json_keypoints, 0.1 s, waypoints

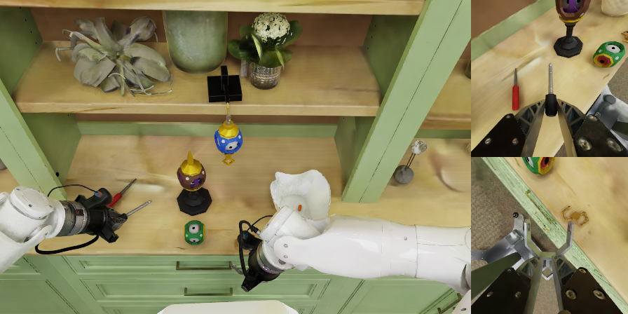R 363 -84 41, 21 14 -97, 75 -66 7, 14. L 500 270 73, 47 -38 -80, -72 -68 -11, 18. Camera 2 2 909, 65 -4 -76, -3 -100 2
{"right": {"points": [337.9, -101.3, 156.6, 350.6, -73.0, 39.5, 375.8, -95.3, 41.7]}, "left": {"points": [443.6, 315.1, 168.4, 486.9, 257.4, 70.8, 514.0, 282.9, 74.9]}}

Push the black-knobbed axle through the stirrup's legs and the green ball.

{"right": {"points": [339.6, -23.6, 167.6, 365.2, -4.0, 51.5, 375.1, -22.7, 52.5]}, "left": {"points": [448.5, 320.7, 151.7, 483.2, 248.0, 62.0, 504.3, 256.9, 66.0]}}
